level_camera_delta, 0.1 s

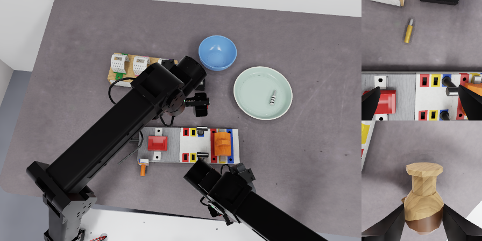R 86 717 14, -2 100 4, 40 5 -92, 40. L -6 617 228, 11 98 18, 99 -11 3, 86. Camera 763, 0 95 31, 100 0 0

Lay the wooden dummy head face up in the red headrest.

R498486506513493504460 L503477471494496494501
